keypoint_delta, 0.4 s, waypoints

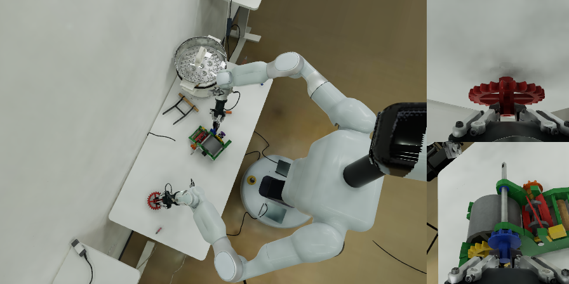R 8 1249 367, -18 60 -78, -61 55 57, 16. L -332 1283 -35, -81 57 -9, 16 6 -99, 19. Camera 1336, 0 97 23, 100 0 0

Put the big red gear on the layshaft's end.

R500500500491508509510491492 L519456537550556572553548531
